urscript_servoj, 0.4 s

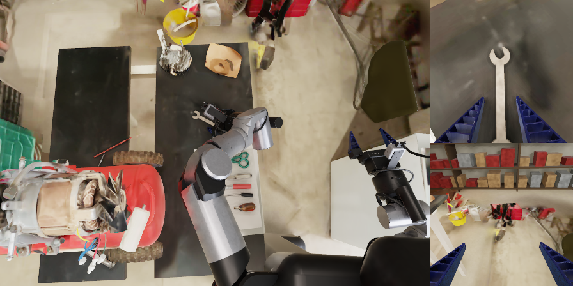R joints 10 -19 5 -135 -11 40 -81, 442 -217 139, 96 15 -25, 15 -99 -2, 103. L joints -85 46 -98 -78 59 78 -39, 489 318 14, 29 58 -76, 89 -45 -1, 48. Camera 195 291 1008, 21 1 -98, 4 -100 0
servoj([0.1717, -0.3285, 0.0830, -2.3619, -0.1894, 0.6963, -1.4208]) # right
rq_move(0) # right
servoj([-1.4844, 0.8094, -1.7160, -1.3538, 1.0309, 1.3685, -0.6763]) # left
rq_move(138) # left

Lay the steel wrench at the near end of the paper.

servoj([-1.4742, 0.7991, -1.7180, -1.3389, 1.0239, 1.3603, -0.6807]) # left
rq_move(136) # left
